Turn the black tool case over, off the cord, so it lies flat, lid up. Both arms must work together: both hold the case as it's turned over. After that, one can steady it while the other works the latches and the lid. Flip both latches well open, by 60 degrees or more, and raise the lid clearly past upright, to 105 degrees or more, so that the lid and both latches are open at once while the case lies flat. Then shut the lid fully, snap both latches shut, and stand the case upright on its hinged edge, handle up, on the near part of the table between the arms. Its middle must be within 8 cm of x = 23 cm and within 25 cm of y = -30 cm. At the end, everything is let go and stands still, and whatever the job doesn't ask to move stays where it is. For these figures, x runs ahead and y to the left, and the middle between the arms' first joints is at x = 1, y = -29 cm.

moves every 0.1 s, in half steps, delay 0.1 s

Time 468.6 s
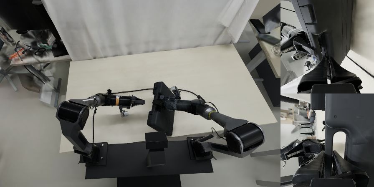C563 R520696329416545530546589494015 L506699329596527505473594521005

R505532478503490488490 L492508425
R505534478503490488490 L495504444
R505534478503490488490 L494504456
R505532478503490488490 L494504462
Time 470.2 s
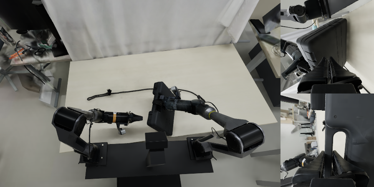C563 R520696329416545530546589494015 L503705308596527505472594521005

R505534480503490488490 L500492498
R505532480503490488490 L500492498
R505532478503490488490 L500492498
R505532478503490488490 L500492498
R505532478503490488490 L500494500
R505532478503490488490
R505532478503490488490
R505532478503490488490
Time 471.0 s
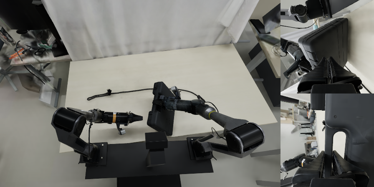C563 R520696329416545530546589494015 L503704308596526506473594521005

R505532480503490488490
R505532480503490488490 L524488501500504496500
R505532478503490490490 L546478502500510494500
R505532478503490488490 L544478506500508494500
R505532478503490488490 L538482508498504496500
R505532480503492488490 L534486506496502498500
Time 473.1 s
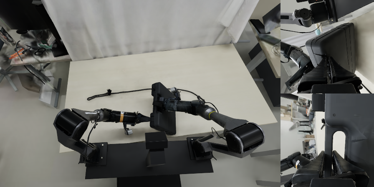C563 R520697328416547529548588498015 L513701306596527500473594521005

R503526488496496494490 L521400511505502484500
R503526486496496492490 L524392509505502482500
R503526486496496492490 L524390507505502482500
R503526486496496494490 L524418501503502488500
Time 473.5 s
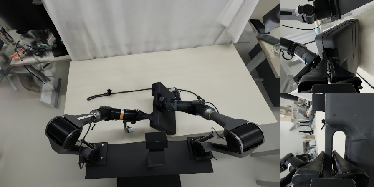C563 R520697328416546529548588498015 L514692307596527502473594521005

R503524488494498494490 L524448499502502492500
R505524488494498494490 L526478497
R505524488494498494490 L528490499
R505524488494498494490 L518496507
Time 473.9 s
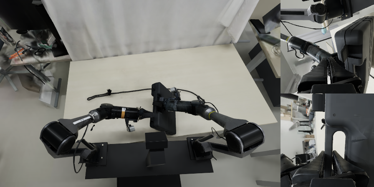C563 R520697328416547529548588499015 L518684306598522499479595524005

R503524488494498494490 L505502512
R503524488494498494490 L475518519
R503524488494498494490 L453530522
R505524488494498494490 L443538519
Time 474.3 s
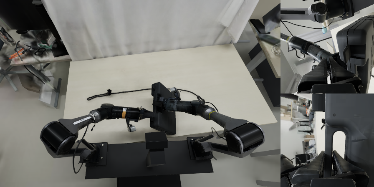C563 R520697328416547529548588499015 L519683306598521500479595524005

R505524490494498494490 L449538513
R505524490494498494490 L457532510500502504500
R503524488494498494490 L465528510
R503524488494498494490 L470524508500500506500
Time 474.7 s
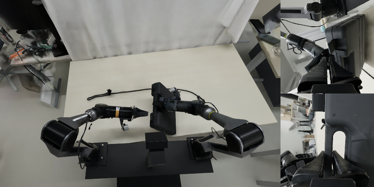C563 R520697328416547529548588499015 L509688309598521502479595524005

R503524488494498494490 L476522507
R505524490494498494490 L480518505
R505524488494498494490 L482516505
R505524488494498494490 L482518505
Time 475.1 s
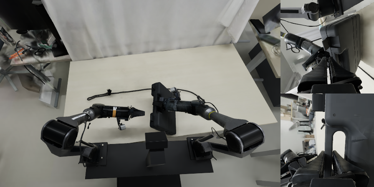C563 R520697328416547529548588499015 L506690310597522502478594524005

R503524488494498494490 L482518505
R503524488494498494490 L486518503
R503524488494498494490 L490514501
R505524488494498494490 L494512500
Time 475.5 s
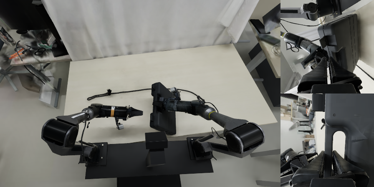C563 R520697328416547529548587499015 L503691311597522502478594524005

R505524490494498494490 L496510500
R505524490494498494490 L498510500
R503524488494498494490 L498510500
R503524488494498494490 L498510500
R503524488494498494490 L498510500
R505524490494498494490 L498510502
R505524490494498494490 L498508502
R505524488494498494490 L498504502
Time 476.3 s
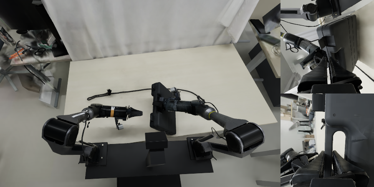C563 R520697328416547529548587499015 L503692311597523502477594524005

R503524488494498494490
R503524488494498494490
R503524488494498494490 L500504498480496505540
R505524488494498494490 L502506496460492508540
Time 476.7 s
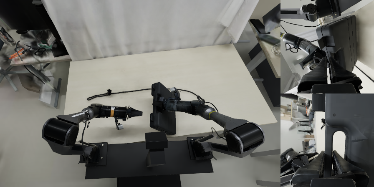C563 R520697328416547529548587499015 L503692311597523501477595523013

R505524490494500494490 L504508494443488509540
R505524488494500494490 L506506494439488511540
R505524488494498494490 L506502494441486511540
R505524488494498494490 L506500496441486511530
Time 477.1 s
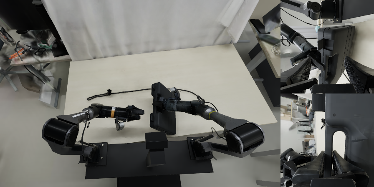C563 R520698328416547529548587499015 L503694309596528499472596491077

R505524488494498494490 L506500496441484511515
R505524488494498494490 L508500498441484511505
R505524488494498494490 L508500498443482511500
R503524488494498494490 L506500498443482511500
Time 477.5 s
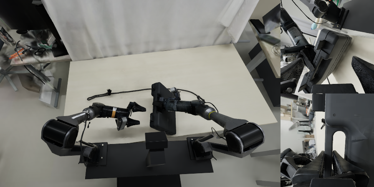C563 R520698328416547529549587499015 L504695308594533497469585457100

R503524488494498496490 L506500498443480513500
R505524488494498494490 L506498498443480513500
R505524488494498494490 L506498500445480513500
R503524488494498494490 L506498500445478513500
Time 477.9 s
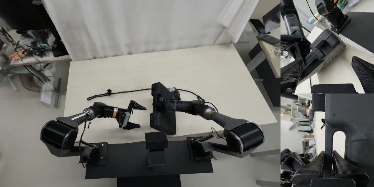C563 R520698328416547529549587499015 L504696306592538495470563428100

R503524488494498494490 L506498500445478513500
R503524488494498494490 L506498502445476513500
R505524490494500494490 L506496502447474513500
R505524490494500494490 L506496502447474513500
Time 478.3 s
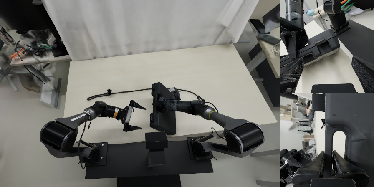C563 R520698328416547529549587499015 L505697306590542492477534409100

R505524488494498494490 L506496502447474513500
R505524488494498494490 L506496504449472513500
R505524488494498494490 L506494506468480508500
R505524488494498496490 L504494508486488503500
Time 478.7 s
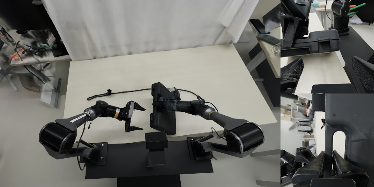C563 R520698328416547529549587499015 L505697305588547491489502401100

R505524488494498496490 L504492508
R503524488494498494490 L504492508
R503524486494498494490 L504492508
R503524488494498494490 L504492508
R505524490494498494490 L504492508
R505524488494498494490 L504492508
R505524488494500496490 L504492506
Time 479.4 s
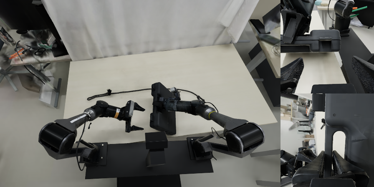C563 R520698328416547529549587499015 L505697305588547492492498400100

R503524488494498496490 L502494504
R505524488494498494490 L502496502
R505524488494498494490 L502496502
R503524488494498494490 L502496502
R503524488494498496490 L502496502
R503524488494498494490
R505524488494498494490
R505524488494498494490
R505524488494498496490 L522510503
R503524488494498496490 L538520502
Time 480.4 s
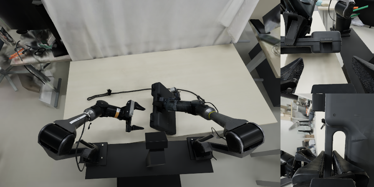C563 R520698328416547529549587499015 L506696306588547493492499400100

R503522488494498494490 L542524502
R503524486494498494490 L538526504
R503524488494498494490 L532524504
R505524490494498494490 L528522501
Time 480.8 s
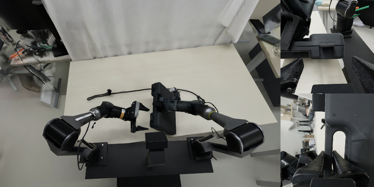C563 R520698328416547529549587499015 L512699305588547493492499400100

R505524488494498494490 L520518501
R505524488494500496490 L518516501
R503524488494498496490 L516516501
R505524488494498494490 L516516501
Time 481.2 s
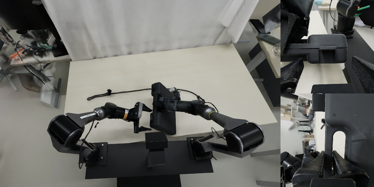C563 R520698328416547529549587499015 L516701305588547493493499400100

R505524488494498494490 L516516501
R503524488494498494490 L514514501
R503522488494498496490 L508512500
R503524488494498494490 L504510502
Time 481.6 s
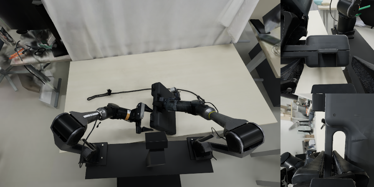C563 R520698328416547529549587499015 L518703305588547493493499400100

R505524488494498494490 L502508502
R505524488494498494490 L502508500
R505524488494500496490 L500506500
R503524488494498496490 L500508500
R503524488494498494490 L500508500
R503524488494498494490 L500508500
R503524488494498494490 L500508500
R505524488494498494490 L500508500
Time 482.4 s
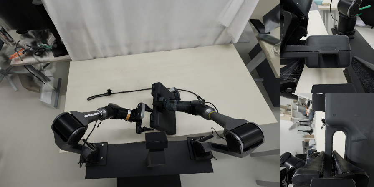C563 R520698328416547529549587499015 L518703305588547493493499400100

R505524488494498494490 L500506500
R505524490494500496490
R505524488494498496490
R505524488494498494490
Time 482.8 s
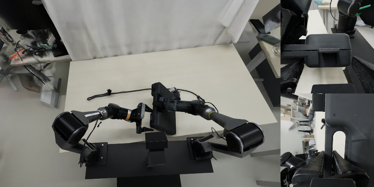C563 R520698328416547529549587499015 L518704305588548493493499400100

R503524486494498494490 L500500500500502500495
R503524486494498494490 L500500500500502500495
R505524488494498494490 L500500500500500500492
R505524488494498494490 L500500498500500500492
R505524488494500496490 L498500498500500500492
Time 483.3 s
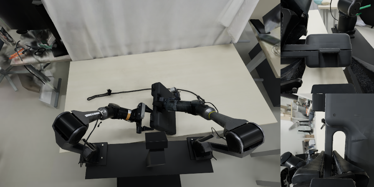C563 R520698328416547529549587499015 L519704305588548493493499400091

R505524488494498496490 L498500500500500500492
R505524488494498494490 L498500500500500500492
R503524486494498494490 L498500502500500500492
R503524488494498494490 L498500502500500500495
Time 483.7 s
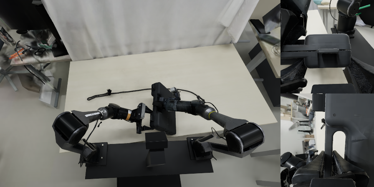C563 R520698328416547529549587499015 L519704305588548493492499400085

R505524488494498494490 L498500502500500500495
R505524488494500494490 L498500502500500500506
R505524488494500496490
R505524490494500494490
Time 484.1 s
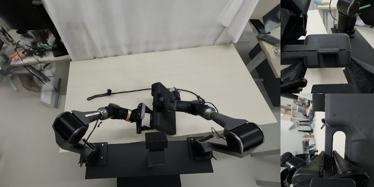C563 R520698328416547529549587499015 L519704305588548493492499400085

R505524488494498494490
R505524488494498494490
R505524488494498494490
R505524488494498496490
R505524488494498496490
R505512488495498490514
R505500488493496484509
R510496493491500478506
R518496497493504474500
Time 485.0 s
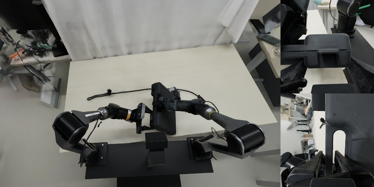C563 R520697327417549527550586497024 L519704305588548493492499400085

R512494499497504482500
R506494500500502492500
R500496500
R498496500
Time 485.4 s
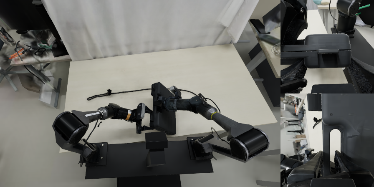C563 R522697327424559526560580493024 L519704305588548492492499400085

R498496500
R498496500
R498496500
R500496500
R500496500
R498496500
R498496500
R498496500
R498496500
R498496500
R500496500
R500496500
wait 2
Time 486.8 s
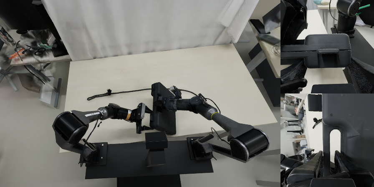C563 R523697327424559527560580494024 L519704305588548492492499400085

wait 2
R498498500500500500476
R498498500500500500476
R502504498498500500487
R502504498498500500488
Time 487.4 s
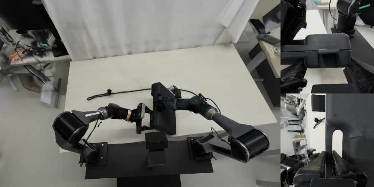C563 R522696327424559527560580495013 L519704305588548492492499400085

R502504498498500500488
R502504498
R502504498
R502504498
R502504498
R502504498
R502504498
R502504498
R502504498
R500504498
R500504498
R500504498
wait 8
R502504498 L486518499498500494500
R502504498 L472534501497502488500
R504504500498500498490 L460548502499500488500
R506504500 L452562506498496492500
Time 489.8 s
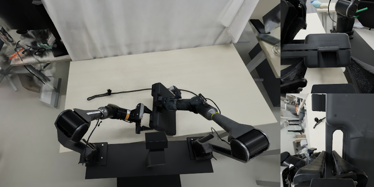C563 R522697327423559527560580495013 L518704305590544491490500400085

R506504500 L450574505
R508506500500500496490 L448584505499496510500
R508508500 L450592503499498516500
R510510499498500494490 L450604505501498522500
